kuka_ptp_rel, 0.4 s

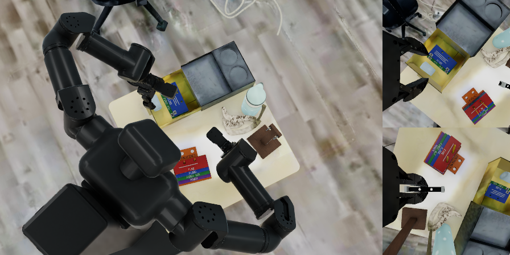R joints -48 -45 89 -118 -14 66 25, 315 -129 77, 10 15 -98, 99 0 10, 16. L joints -74 65 -115 -122 54 50 0, 279 239 99, 8 -17 -98, -94 -35 -2, 75. Camera 9 -213 1981, 14 14 -98, 69 -72 0

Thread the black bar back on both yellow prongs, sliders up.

R: PTP_REL {A1 11.16, A2 2.05, A3 -15.84, A4 -1.17, A5 -8.69, A6 7.65, A7 -9.56}
R: GRIP(0.3)
L: PTP_REL {A1 5.55, A2 6.17, A3 2.64, A4 -2.46, A5 10.42, A6 -5.56, A7 12.32}
L: GRIP(75.7)
